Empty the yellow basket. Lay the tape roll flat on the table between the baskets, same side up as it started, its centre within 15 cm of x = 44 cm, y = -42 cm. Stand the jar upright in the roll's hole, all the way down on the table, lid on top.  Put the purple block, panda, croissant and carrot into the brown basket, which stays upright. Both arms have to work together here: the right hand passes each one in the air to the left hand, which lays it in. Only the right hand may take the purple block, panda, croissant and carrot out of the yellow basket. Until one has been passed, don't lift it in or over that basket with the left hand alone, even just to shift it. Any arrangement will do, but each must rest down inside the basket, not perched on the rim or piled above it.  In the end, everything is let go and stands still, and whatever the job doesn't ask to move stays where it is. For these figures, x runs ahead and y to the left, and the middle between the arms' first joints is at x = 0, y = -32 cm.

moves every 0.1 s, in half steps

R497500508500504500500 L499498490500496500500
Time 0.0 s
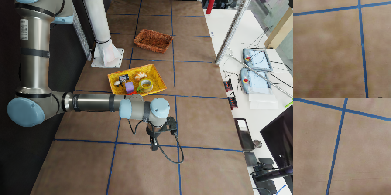C555 R504709323490599494513495401088 L525703745493599508483507402088

R493500519500506500500 L499498480500494500500
R480502560502524502500 L495494434496478502500
R467502601504538504500 L494490392494464502500
R455504648507556508500 L491484344492448505500
R447504682509568507500 L490480308490438507500
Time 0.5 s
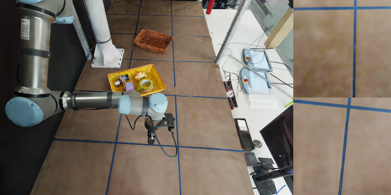C555 R501709334488599497499497400088 L525702734491599505496505400088

R441504707511578509500 L488478284490430507500
R438504721511582509500 L487476270490426507500
R437504729511586509500 L485476264488424507500
R437504733511586511500 L484474261488422507500
R435504733511586511500 L484474261488422507500
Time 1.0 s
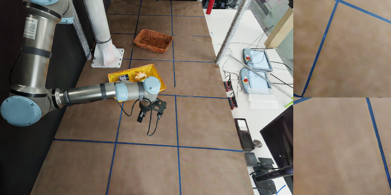C555 R492710367485599508458501409088 L523698700488599496534500406088

R433504732511586511500 L484474259488422507500
R429504730511586511500 L484474259488422507500
R424504726511586511500 L484474259489422509500
R418502721511588511500 L484474259489422509500
R412502717511588511500 L484474259489420509500
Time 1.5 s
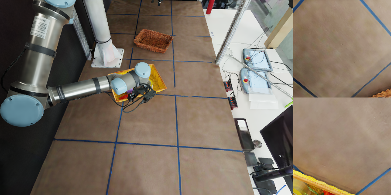C555 R482711400486597520423502436088 L521695665488598485569497428088

R409502703511586511500 L484474259488420507500
R406502691511582509500 L484474259488420507500
R421500652509566507500 L484474261488422507500
R436498613508550505500 L484474261486422507500
R459498571506532504500 L484474261486422507500
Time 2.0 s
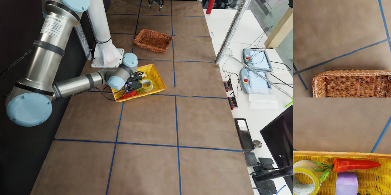C555 R471712425491596528405501469088 L520691629493597476592497462088

R475498540504518502500 L484474261486422507500
R488498521502510502500 L485474270488426507500
R493498509 L486474282488428507500
R496498504 L489478328490444505500
L491484372492458505500
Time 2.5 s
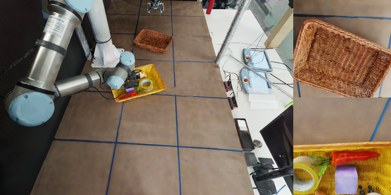C555 R468712429492595530403500474088 L518688596500595469600499498088

L494490420496474502500
L494494452498486502500
L498496474498492500500
L499498486
L500498494
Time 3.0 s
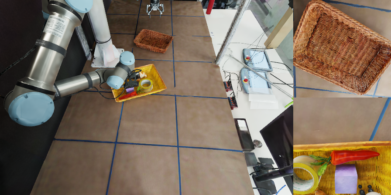C555 R468712429492595530403500475088 L517687589502595468600500507088

L500498496
hold
hold
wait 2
R500510502
R498518506500504500500
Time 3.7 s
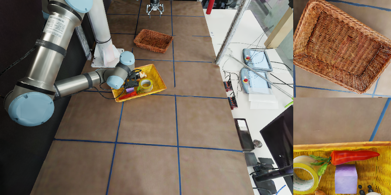C555 R468712429492595530403500475088 L517687588503594467600500508088

R497556518
R494590531
R493622543
R492642549
R491630547
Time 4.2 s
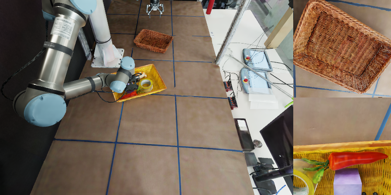C555 R468725433493595530403500476088 L517687588502594467600500507088

R491610541
R492584531
R494564525
R495550518
R497544516
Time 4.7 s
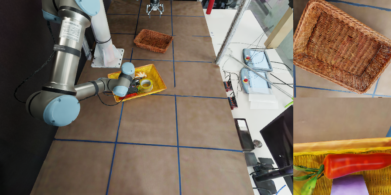C555 R466738437493595530403500476088 L517687588502594467600500507088

R497538514
R499534514
R499526512
R499518508
R498510506500500500460
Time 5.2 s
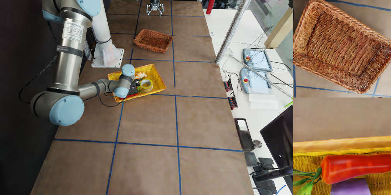C555 R466742439493595530403500476088 L517687588502594467600500507088

R498504504500500500460
R500500502500500500460
hold
R500498502500500500460
R500498502500500500460
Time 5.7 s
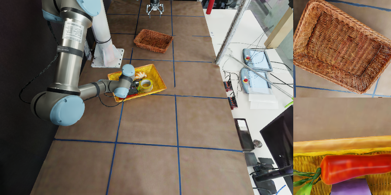C555 R466743439493595530403500476054 L517687589502594467600500507088

R500498502500500500460
R500498502500500500460
R500500502500500500460
hold
R500490500 L499500490
R500482500 L499500480
R500440500 L497498432
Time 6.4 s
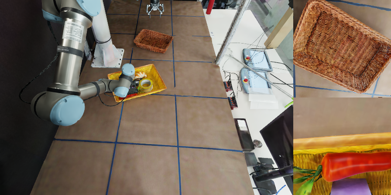C555 R466742439493595530403500476054 L517687588503594467600500508088

R500402496 L496498388
R502370500 L494496338
R504350506 L493496302
R525370536500502500490 L492494280500502500500
R543394565500504500490 L491494266
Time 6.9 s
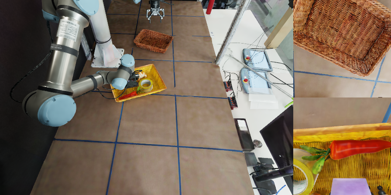C555 R468724441493595530403500476054 L517686564503594467600500507088

R570426605502508500490 L489494272
R592448638502510500490 L490494280
R608464660502512500490 L491494324
R617470676502512500490 L492496368
R622476682500512500490 L494496416
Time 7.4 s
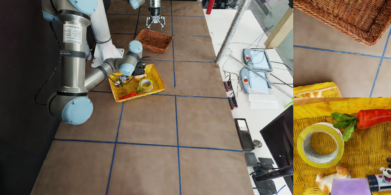C555 R481716461494595531402500481054 L516686535503594467600500507088

R624478685500512500490 L494498452
R626478687500514500490 L496500474
R626478687500514502490 L497500486
R626478687502514502490 L497500492
R626478687502514502490 L498500496
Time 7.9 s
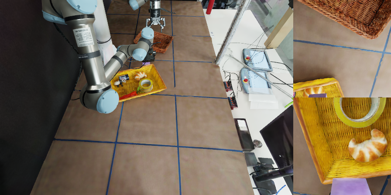C555 R500713490496595532401500488054 L516685531503594467600500507088

R619480678502512500490
R613480668500512500490
R588484630500508500490
R565488595500506500490
R540494557
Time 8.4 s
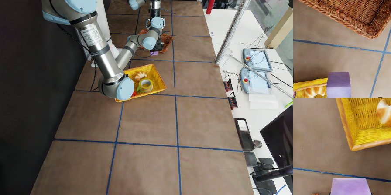C555 R515710512498595532400500493054 L516685530502594467600500507088

R524496532
R513500515
R508500505
R504502502
hold
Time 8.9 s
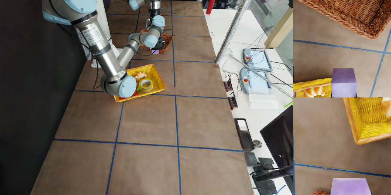C555 R517710515498595533400500493054 L516685530502594467600500507088

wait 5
L494518496498498498500
L487534493494496496500
L490578477494496496500
L493618460496496496500
L498640452
L502650446
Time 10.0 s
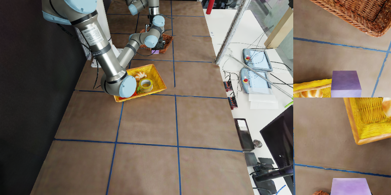C555 R517710515498595533400500493054 L515697527505593465600498508088

L501622458
L500590468
L498554478500500500460
L497530488500500500460
L498514494500500500460
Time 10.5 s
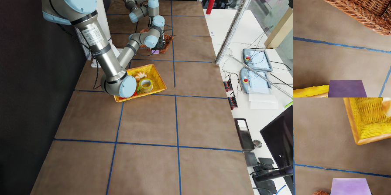C555 R517710515498595533400500493054 L516709522505593465600498509083

L498506496
L498502498500500502460
L498502498500500502460
L498502498500500500460
L498502500500500500460
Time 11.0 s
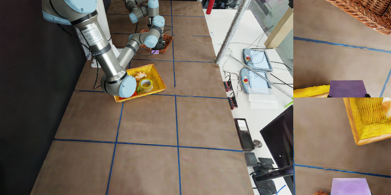C555 R517710515498595532400500493054 L515710522505593465600498509054

R500498502500500500524 L500502500500500500460
R500498500500500500524
R500498500500500500524
R500496500500500500524
R502484496500500500519
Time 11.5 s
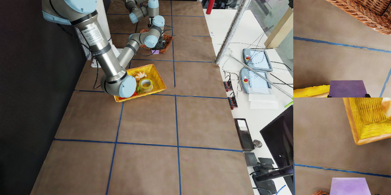C555 R517710515498595532400500493076 L516710522505593465600498509054

R501474492
R503448482
R502426472
R489438455498510498500 L497502508
R473456440496520498500 L493502517500502500490
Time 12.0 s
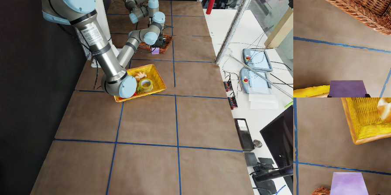C555 R516702512498595532400500494077 L516710522505593465600498509054

R445486404492538497500 L482504555500508500490
R421510376488556495500 L471504592500514500490
R397528349486568495469 L458508637500520502490
R381538332483578493469 L450510670500526502490
R372540321483582493469 L446510694500528502490
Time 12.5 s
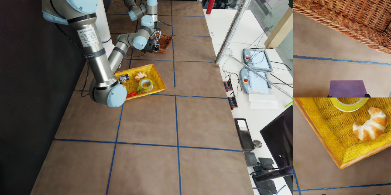C555 R504704494508596525403503522070 L511712537502594465600499501054

R368540317483584493490 L443510707502530502490
R368540315483586493485 L440510713502530502490
R368540313483586491500 L440510715502532502490
R368540313481586491500 L439512711500530500490
R368540313481586491500 L439516709500530500490
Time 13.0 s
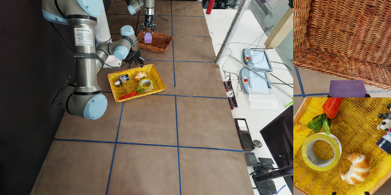C555 R484711466520598510422510562046 L502715569495594466599500485054

R368540313481586491500 L449542676500526500490
R368538313481586491500 L459566645500522500490
R375536323483582491500 L471600596500514500490
R381534332483578491500 L482626559500510500490
R408526368487560493500 L488632533
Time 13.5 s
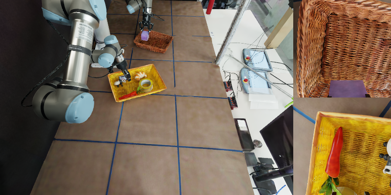C555 R464717439523597491456519588046 L496726589492594467597500475054

R433518403492544495500 L495626516
R459510439494528496500 L497594508
R477506464498516498500 L498566504
R489504481498508498500 L500538500
R495502490 L500520500
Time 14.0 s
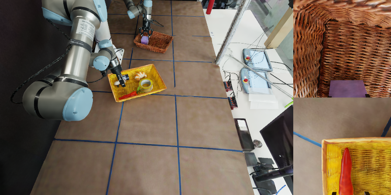C555 R458719430523596484470522593046 L496740591491594467597500474054

R498500494 L500510498
R500500496 L500504498
hold
hold
hold
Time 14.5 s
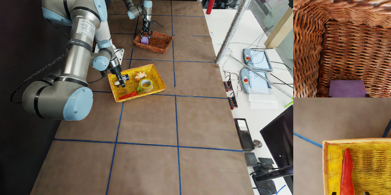C555 R457719429524596484471523593046 L496741591491594467597500474054

hold
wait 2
R502512498500502500500 L500498500500500500522
R504524496500504500500 L500498500500500500522
R513568489 L500498502500500500522
R523606484 L502498502500500500522
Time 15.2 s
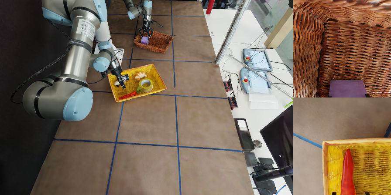C555 R458722428524596483472523593046 L496741591491594467597500474061

R527624480 L502488504500500500522
R527628480 L503476508500500500507
R523606482 L508432525
R517584487 L511390539
R513566491 L514354553
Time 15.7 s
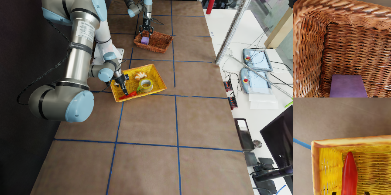C555 R461738425523596483472523593046 L496736592491594467597500474075

R512554493 L517330561
R510544495 L514354553
R510538495 L511384541
R508530497 L506426528
R506522498 L503456516
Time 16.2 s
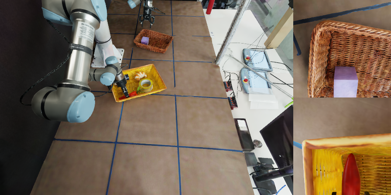C555 R463745424523596483472523593046 L498715599491594467597500474075

R504514500 L503478508
R502508500 L500488504
R500504500500500500460 L500494502
R500502500500500500460
R500500500500500500460
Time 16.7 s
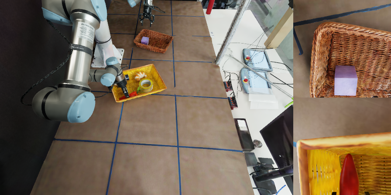C555 R463747424523596484472523593039 L498712600491594467597500474075

R500498500
R500498500500500500468
R500498500500500500471
R500498500500500500471
R500498500500500500471
R500490500 L503498492500500500490
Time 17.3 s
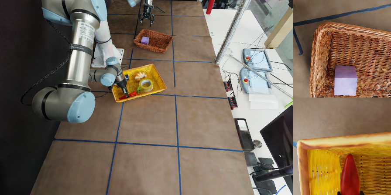C555 R463746424523596483472523593030 L498712601491594467597500474075

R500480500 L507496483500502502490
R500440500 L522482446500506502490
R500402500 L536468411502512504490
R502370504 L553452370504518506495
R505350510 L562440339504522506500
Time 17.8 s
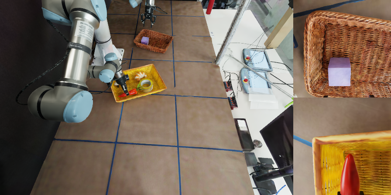C555 R463736424523596483472523593030 L502709591489594468595501470065

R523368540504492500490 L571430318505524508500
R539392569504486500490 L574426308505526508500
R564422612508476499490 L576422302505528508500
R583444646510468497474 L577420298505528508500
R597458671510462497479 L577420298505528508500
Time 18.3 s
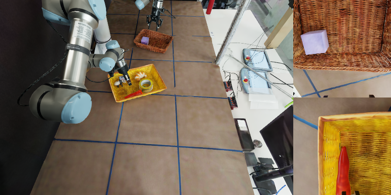C555 R470721436525596488464521591014 L513698563481594473590506457065

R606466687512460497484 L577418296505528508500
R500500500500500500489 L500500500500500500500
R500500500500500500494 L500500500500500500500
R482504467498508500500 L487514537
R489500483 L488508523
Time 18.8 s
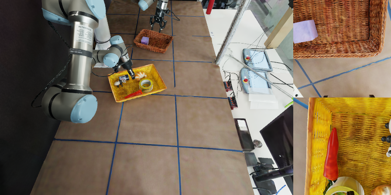C555 R475719445526596492458519589000 L518695553478594475588507453065

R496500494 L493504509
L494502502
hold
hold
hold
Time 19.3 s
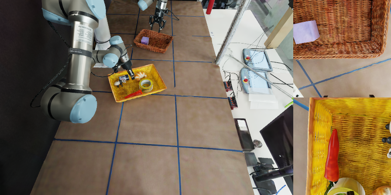C555 R474719444526596491459519589000 L516695554479594474588507453065

hold
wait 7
R495500490498502500540
R488500479498504500540
R476512446494510502540
R464522416492516503540
